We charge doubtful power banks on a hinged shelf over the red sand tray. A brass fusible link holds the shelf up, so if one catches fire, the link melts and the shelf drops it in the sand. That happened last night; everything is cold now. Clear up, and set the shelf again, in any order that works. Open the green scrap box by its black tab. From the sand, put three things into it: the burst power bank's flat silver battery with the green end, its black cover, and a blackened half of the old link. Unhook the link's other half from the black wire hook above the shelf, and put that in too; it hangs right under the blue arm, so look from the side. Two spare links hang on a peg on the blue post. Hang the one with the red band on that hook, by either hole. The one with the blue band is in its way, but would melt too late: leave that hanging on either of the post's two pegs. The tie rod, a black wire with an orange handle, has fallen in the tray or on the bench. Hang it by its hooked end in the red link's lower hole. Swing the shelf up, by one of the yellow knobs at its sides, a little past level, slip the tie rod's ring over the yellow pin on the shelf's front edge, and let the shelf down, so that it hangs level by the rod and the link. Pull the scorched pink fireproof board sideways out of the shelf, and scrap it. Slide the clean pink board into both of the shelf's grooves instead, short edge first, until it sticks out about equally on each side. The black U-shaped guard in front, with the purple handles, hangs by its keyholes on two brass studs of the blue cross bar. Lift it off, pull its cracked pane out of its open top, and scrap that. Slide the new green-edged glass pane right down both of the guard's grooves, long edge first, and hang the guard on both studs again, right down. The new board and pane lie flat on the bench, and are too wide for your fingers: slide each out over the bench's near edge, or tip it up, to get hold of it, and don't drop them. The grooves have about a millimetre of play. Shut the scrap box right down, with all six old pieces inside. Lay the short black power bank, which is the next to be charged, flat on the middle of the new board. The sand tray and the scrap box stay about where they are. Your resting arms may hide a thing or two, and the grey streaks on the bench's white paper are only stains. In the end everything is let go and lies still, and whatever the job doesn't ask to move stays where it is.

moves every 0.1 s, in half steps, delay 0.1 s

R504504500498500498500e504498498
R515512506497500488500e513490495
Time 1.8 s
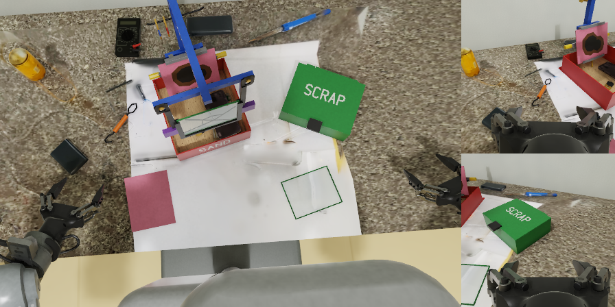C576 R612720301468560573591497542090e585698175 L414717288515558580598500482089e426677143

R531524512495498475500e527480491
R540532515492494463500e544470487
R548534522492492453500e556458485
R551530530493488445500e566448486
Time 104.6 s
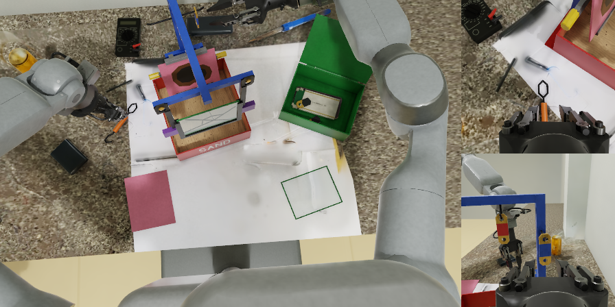C576 R486690378405525484483500599036e575644306 L424745340516597518582498442035e378620264

L492514497495498505500e525476527
L488510501
L490510501500498504500
L492510497498498504500e523478523
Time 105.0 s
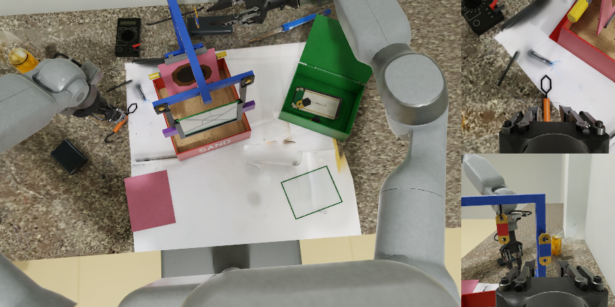C576 R486690378405525484483500599036e575644306 L422747340512598516583499444035e382617268

L495512495496498503500e531472530
L492506501
L494504501
Le509490507
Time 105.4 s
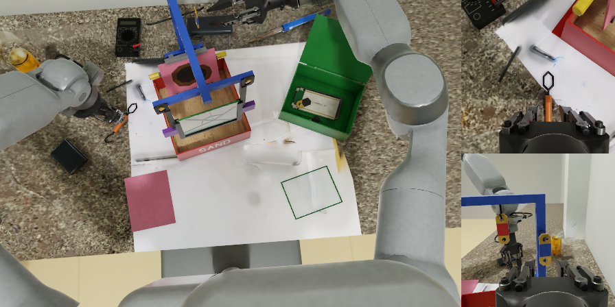C576 R486690378405525484483500599036e575644306 L421749339510598514583499445035e386614271

Le509490507
hold
hold
hold
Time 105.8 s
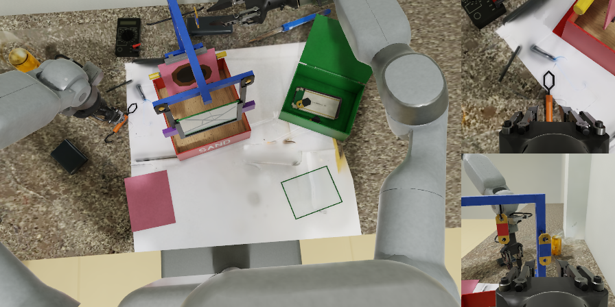C576 R486690378405525484483500599036e575644306 L421749339510598514583500445035e387614273

hold
L502516502500500500492
L503534504500500500492
L506544501500502502490e530510532
L504542502500502502494e536504535
L498530502
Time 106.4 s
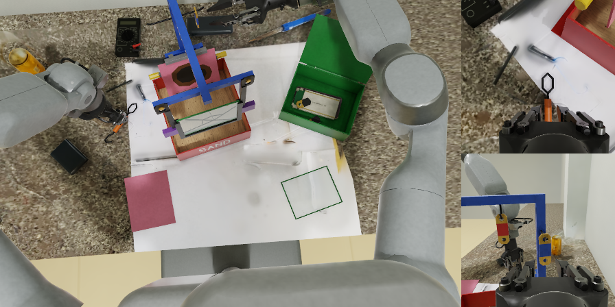C576 R486690378405525484483500599036e575644306 L422755340510598515583500444026e390615276

L494522499
L500512500
L502506500e524486517
Le524484515
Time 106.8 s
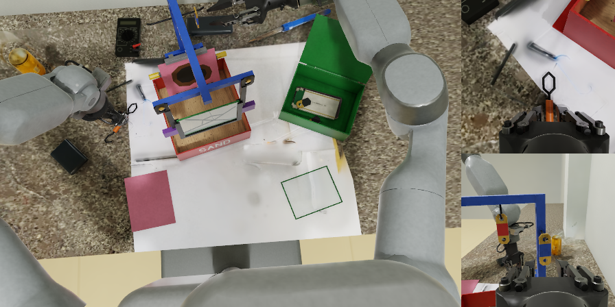C576 R486690378405525484483500599036e575644306 L422759340510598515583500444024e393616279

L496502498
L497502496500498500476
L498502498500500500476
L498502498500500500485
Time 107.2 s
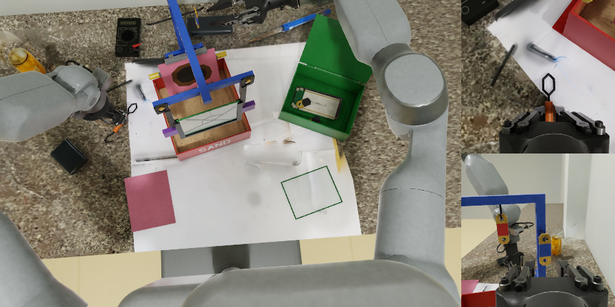C576 R486690378405525484483500599036e575644306 L422759341510598515583500444014e395614281

L498502498500500500489
L498502498500500500489
L498502498500500500489
L498472498
L496442498
L498452502
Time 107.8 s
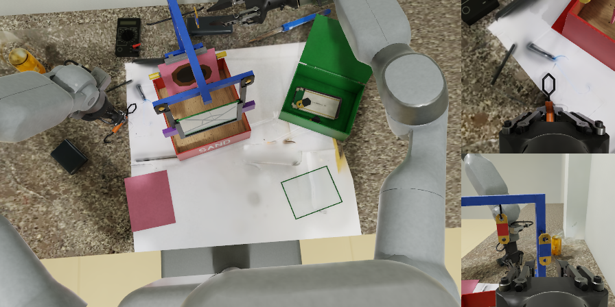C576 R486690378405525484483500599036e575644306 L422755340510598515583500444011e395613280

L500484498e506482499
L499504490e507494505
hold
hold
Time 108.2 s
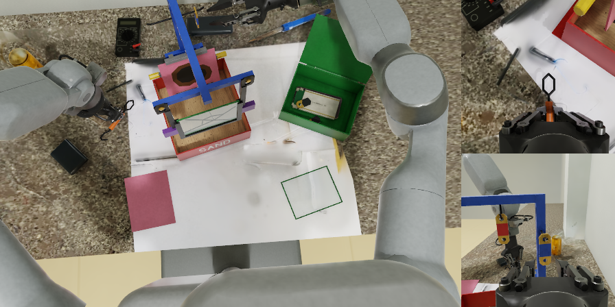C576 R486690378405525484483500599036e577643305 L422751340510598515583500444011e395608278

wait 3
R519508480508500501500 L518488484497492496490
R539518458514500500500 L534476466493486489490
R559522447516502498500 L543470457493484487490
R545512465510502497500 L528480469495490491490e509470495
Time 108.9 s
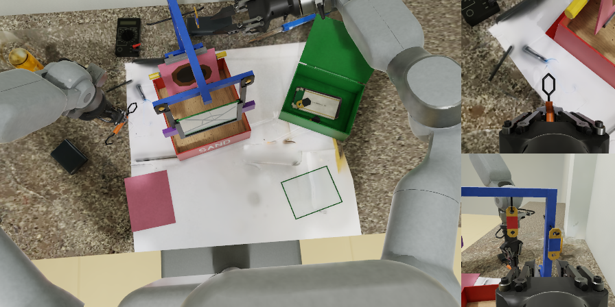C576 R490693373405526485483493598036e585641303 L426748336514598513587494450011e394606277

R541510461510500497500 L532480468495492491490e516466500
R542514457516502498500 L533476462493488491490
R555520446516502498500 L540472452492484487490
R543514463510502499500 L526482467495490491490
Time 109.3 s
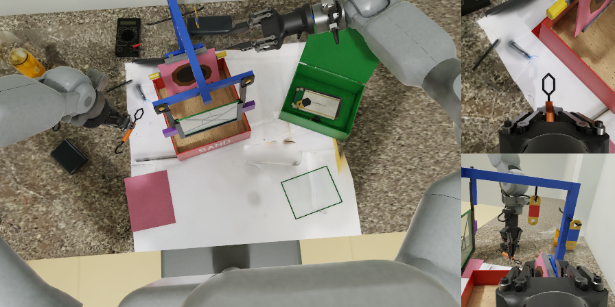C576 R498697365405529489484483597036e599636297 L433744329520597510590486459011e394601274

R539512464510502499500 L528480469495490491490e509472493
R542516457516502498500 L537476462493486489490e511466493
R553520448516502498500e572504440 L542472455493486487490
R539512464510502499500e552516454 L526482467495490491490
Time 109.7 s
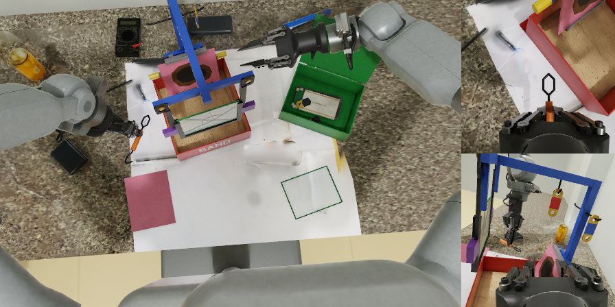C576 R506701356405532493484474595036e610633289 L440739322527596509592477468011e393596272

R533510464510502499500 L528482467495488491490
R536518452514502498500 L535474462493486489490e502476486
R545520441516502498500 L544470453492484487490e500472482
R533512462508502499500e540512450 L526482469495490493490
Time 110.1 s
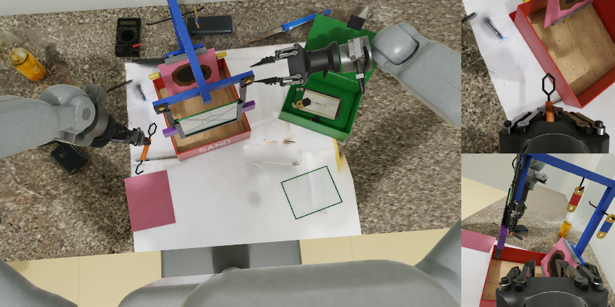C576 R513704348406534496484465592036e620634280 L447734315534594508592469478011e391593268

R525512459508502497500e538516448 L510494485
R524516449512502497500
R532524433513502495500 Le517488510
R523516456508502497500 Le521486513
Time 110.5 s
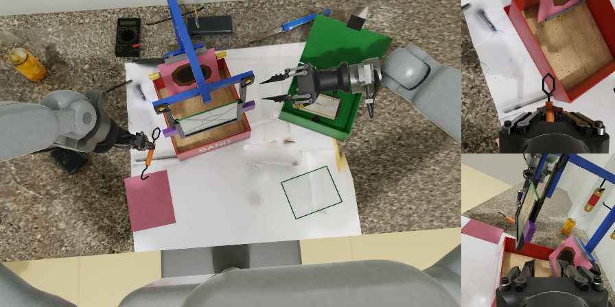C576 R519709337407537501483456588036e629635268 L449733312536593507592466482011e392591267

R516514454508502497495
R513520443513502495495
R515526425511502493500
R512516453504502497500
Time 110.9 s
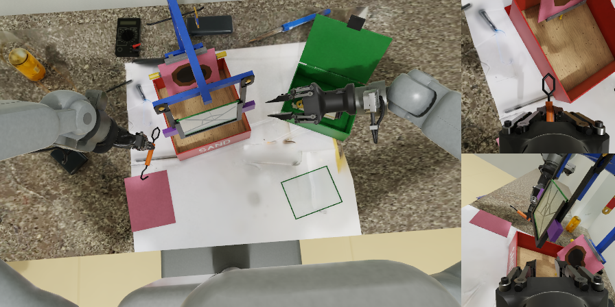C576 R521712326409540505482450585031e634635258 L449733312535593507592467482011e394589268

R495514455510502497500 Le517490510
R482522447521500494500e515508458 Le521488511
R481520443515498496500
R465516459514498498500
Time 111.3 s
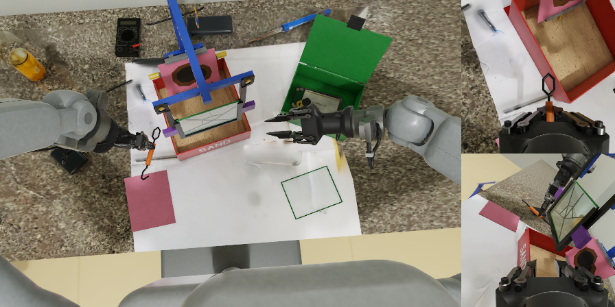C576 R520716319410542509481443580031e637635251 L449733312535593507592467482011e396588269

R448516467522498499500
R442514463520496498500
R438516466516494498500 Le513494508
R430514475520494498500 Le515492508
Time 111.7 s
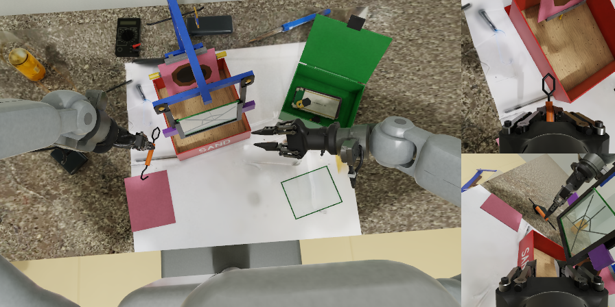C576 R510719313411543515478431569031e637637252 L449733312535593507592466482011e397588269

R421514474522492501500
R442510477512494501500
R442510477512494499500
R436512482520494498500
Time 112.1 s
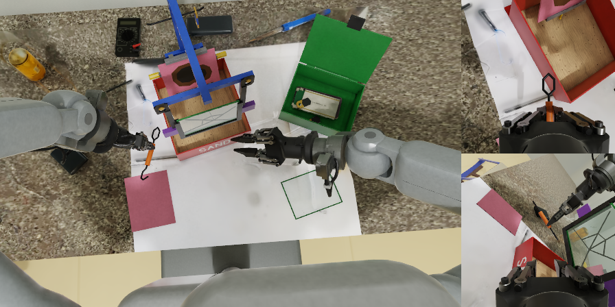C576 R500721311411542518476423560031e634640258 L449733312535593507592467482011e398587270

R419512472522492499500
R442510477512494499500
R441508475514492502500 Le513494508
R435514484520494498500 Le515494508
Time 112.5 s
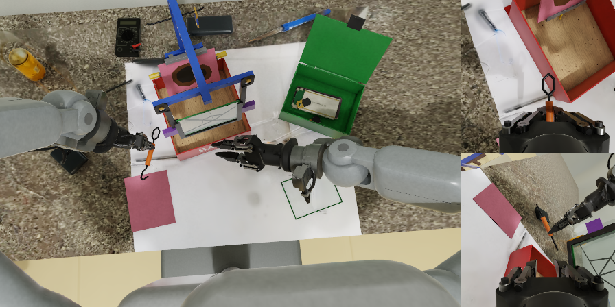C576 R488723309411540521474416548031e629645265 L449733312535593507592466482011e399587270

R421516474520492498500
R441508475514494502500
R443508475514494502500
R436514480518494498500e450526550
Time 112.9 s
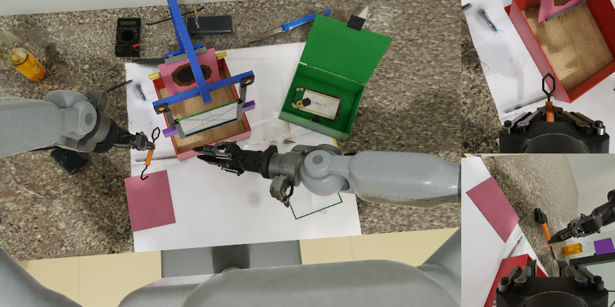C576 R477725307411538524472411535031e623650273 L449733312535593507592467482011e400586271

R422512475520492498500e441530557
R440508479516494500500
R450506482512494501500
R460512485510496499500
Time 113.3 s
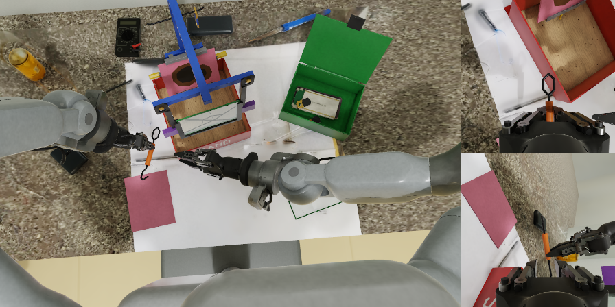C576 R465727304410536526470407523031e614655281 L449733312535593507592467482011e400586271

R459508487510496499500 Le509496505
R465506486508496499500 Le511496505
R473506489508498499500
R479506489506498499500
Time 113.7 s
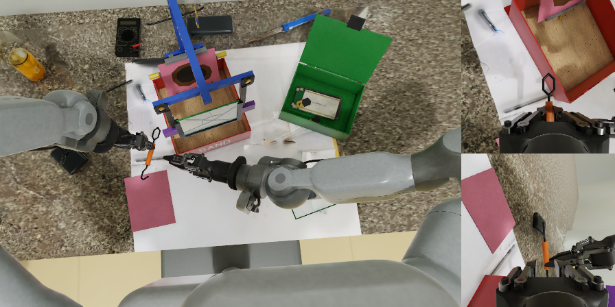C576 R459728303410534527469406515031e609658285 L449733312535593507592467482011e401585272

R481508490
R485506494504498500500
R487504494
R487504494502498500500
